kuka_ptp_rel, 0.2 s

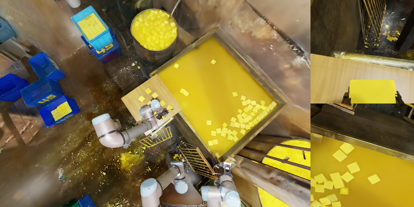R joints 44 -127 110 -94 -69 -40, 375 -409 1071, 49 0 -87, 2 100 1, 88. L joints 61 -82 123 -140 -114 -111, 439 133 751, -8 -42 -91, -99 17 1, 48. Camera 323 160 2077, 13 9 -99, 57 -82 0

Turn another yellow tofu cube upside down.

L: PTP_REL {A1 1.63, A2 1.22, A3 0.53, A4 -2.03, A5 -3.33, A6 1.23}
L: GRIP(48.4)
